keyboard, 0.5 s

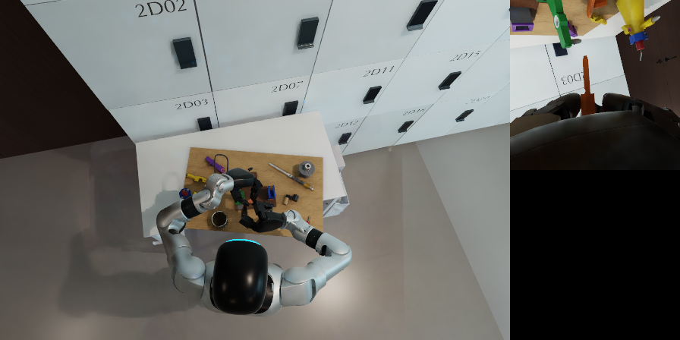R -14 992 264, -67 25 70, -75 -26 -62, 22, tips -27 68 135, -26 96 126, -55 42 57. L -5 975 270, 34 69 -64, 78 18 60, 13, tips 24 71 126, 29 93 125, 56 43 50. Camera 1181, 1 93 36, 100 -1 0

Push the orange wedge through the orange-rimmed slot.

R> d12 r5 s12 z4 index 0 1 0 L> r1 w1 x13
